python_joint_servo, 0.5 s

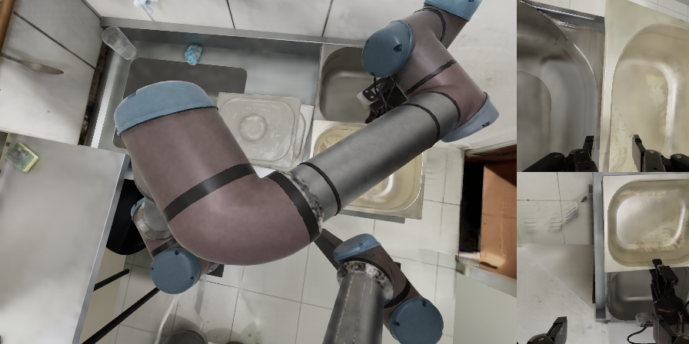R joints 45 -126 111 -94 -70 -40, 378 -346 418, 47 3 -88, 0 100 3, 88. L joints 41 -53 68 -90 -108 -139, 477 -178 140, -40 -1 -92, -92 -5 40, 43. Camera 232 66 752, 10 10 -99, 16 -98 -9
right.servo_j([0.789, -2.191, 1.933, -1.645, -1.216, -0.703])
right.gripper.move(0.088)
left.servo_j([0.714, -0.920, 1.179, -1.568, -1.892, -2.423])
left.gripper.move(0.043)

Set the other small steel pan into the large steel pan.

left.servo_j([0.587, -1.025, 1.337, -1.896, -1.978, -3.158])
left.gripper.move(0.013)
